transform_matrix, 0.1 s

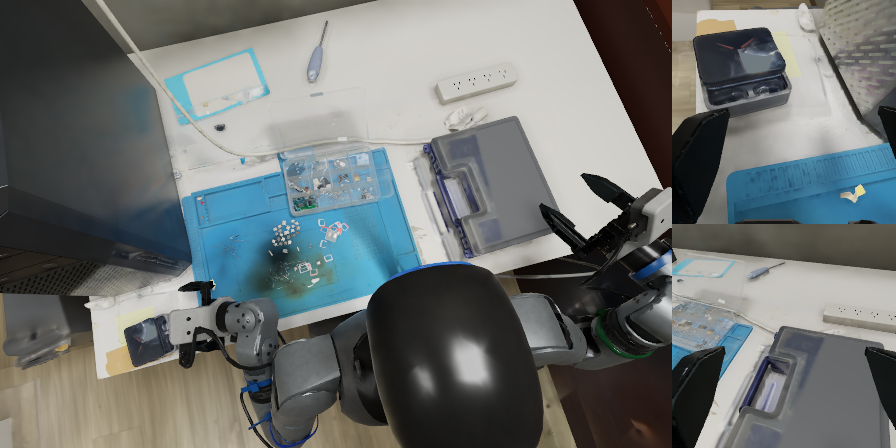R 158 -276 226, 88 39 -28, 39 -92 -6, 82. L 105 353 76, 18 86 -47, 98 -14 13, 82. Camera 78 84 709, 21 -4 -98, -20 -98 0
right matrix: 0.275 0.385 0.881 0.158 0.056 -0.921 0.385 -0.276 0.960 -0.057 -0.275 0.226; gripper: 0.082
left matrix: -0.046 0.982 0.183 0.105 0.488 -0.138 0.862 0.353 0.872 0.129 -0.473 0.076; gripper: 0.082

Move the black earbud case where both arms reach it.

left matrix: -0.057 0.990 -0.131 0.087 0.470 0.142 0.871 0.373 0.881 -0.012 -0.473 0.058
